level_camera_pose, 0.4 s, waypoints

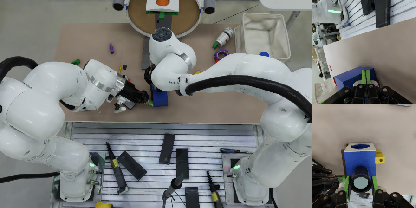R 4 1049 578, -1 100 -1, 100 1 8, 38. L -41 1130 525, 77 59 -24, -56 81 19, 0. Camera 1165, -1 91 42, 100 1 0
R501762394499600499600501508038 L490782381577559476444581519000

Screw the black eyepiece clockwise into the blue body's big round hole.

R501764395498600499579501439000
